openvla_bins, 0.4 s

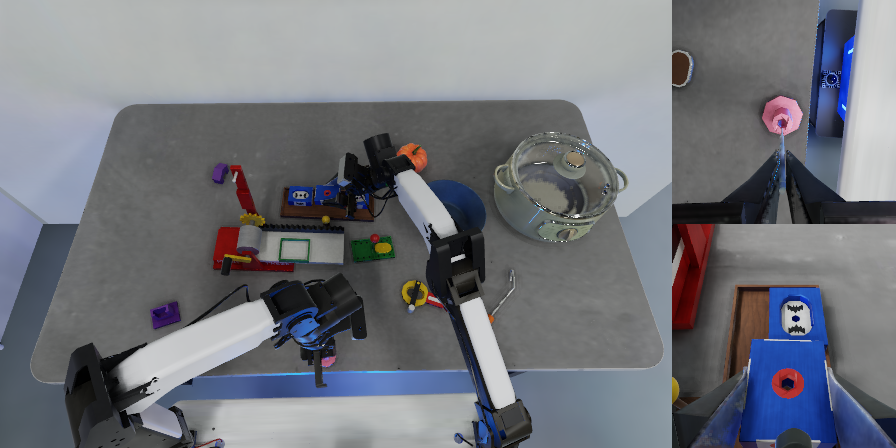R -21 -74 1022, -79 22 58, 9 -88 46, 46. L -25 221 763, 14 45 88, 10 88 -46, 3. Camera 914, 0 -47 -88

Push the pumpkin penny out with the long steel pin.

129 133 135 128 128 128 1 128 134 139 130 130 127 0
